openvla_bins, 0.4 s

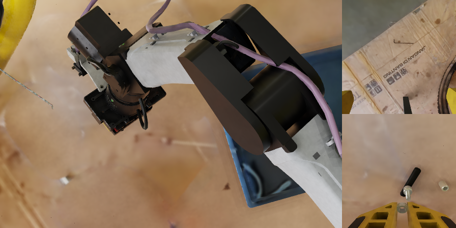R -80 -1 1288, -18 28 94, 77 -56 31, 10. L -627 -136 565, -18 -22 96, 98 2 19, 94. Camera 1289, 21 -25 -95

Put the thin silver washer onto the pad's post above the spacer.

130 132 135 129 127 127 0 128 128 128 128 128 128 255
